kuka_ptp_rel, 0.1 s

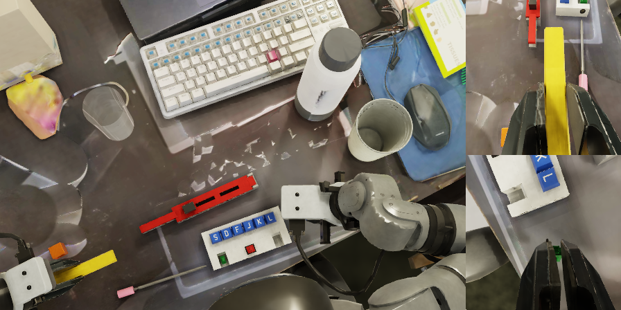R joints -20 -55 29 -54 12 83 47, 162 -119 62, 8 35 -93, 95 -31 -3, 6. L joints 3 78 -5 23 -41 -27 -86, 183 249 103, 7 -79 -61, -100 -10 2, 18. Camera 108 26 984, 19 -6 -98, -30 -95 0

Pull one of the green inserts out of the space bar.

R: PTP_REL {A1 0.47, A2 0.16, A3 0.53, A4 0.62, A5 -0.34, A6 -0.83, A7 -0.59}
R: GRIP(0.0)
L: GRIP(3.2)
